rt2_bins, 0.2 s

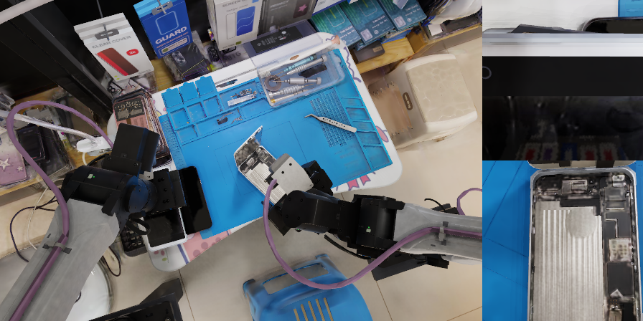R 177 -72 58, 47 33 -82, 47 -88 -8, 89. L 235 173 83, 1 -3 -100, -4 -100 3, 78. Camera 156 23 745, 15 -5 -99, -30 -95 0

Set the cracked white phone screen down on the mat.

0 130 142 145 151 135 127 0 126 119 140 101 125 132 77
